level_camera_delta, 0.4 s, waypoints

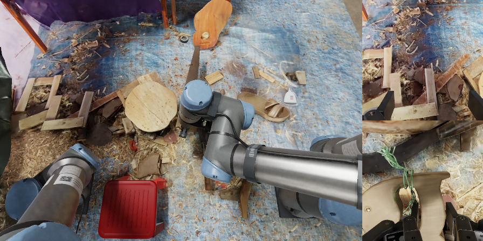R 13 674 204, -7 100 2, -29 0 -96, 36. L -522 347 313, 3 89 45, 100 -3 -1, 87. Camera 814, -1 95 32, 100 1 0

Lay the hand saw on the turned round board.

R394499503502491501464 L500500500500500500501
